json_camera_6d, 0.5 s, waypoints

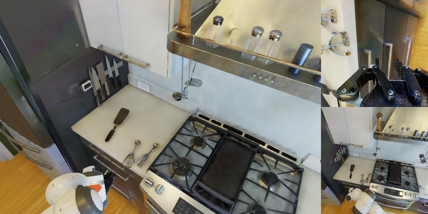R -299 435 1255, 37 17 91, -44 90 1, 40. Camera 1164, 0 -71 -70
{"arm": {"position": [-0.299, 0.435, 1.255], "rotation": [0.816, 0.407, -0.411, -0.442, 0.897, 0.010], "gripper": 0.040}}

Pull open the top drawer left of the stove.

{"arm": {"position": [-0.326, 0.411, 1.315], "rotation": [0.822, 0.402, -0.404, -0.359, 0.916, 0.182], "gripper": 0.040}}
